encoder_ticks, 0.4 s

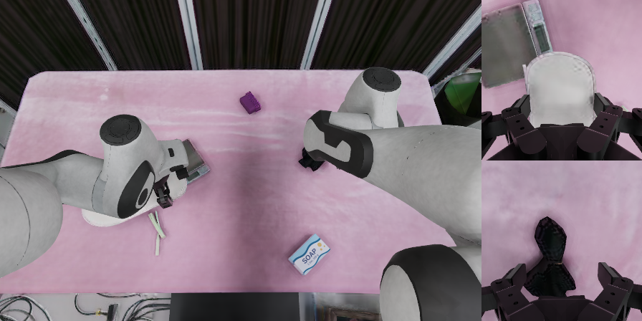R joints 2 26 -3 -119 1 144 26, 584 -259 71, -1 -2 -100, -95 -31 2, 85. L joints 16 9 -21 -147 7 154 11, 448 205 73, -1 0 -100, -92 -39 1, 75. Camera 220 -14 861, 38 2 -93, 7 -100 0
2076,2339,2008,690,2058,3686,2344,85,2229,2147,1812,379,2131,3804,2169,75

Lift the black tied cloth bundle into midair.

2076,2349,2012,696,2072,3698,2338,85,2362,2075,1845,308,2066,3814,2859,73
